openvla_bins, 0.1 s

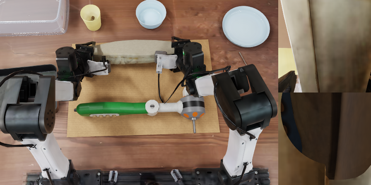R 128 -169 972, -29 -61 74, -1 -77 -64, 67. L -169 -150 968, 31 -60 74, 0 78 63, 72. Camera 917, -1 -31 -95

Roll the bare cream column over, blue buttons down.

128 125 128 117 128 128 227 128 127 128 116 128 128 238
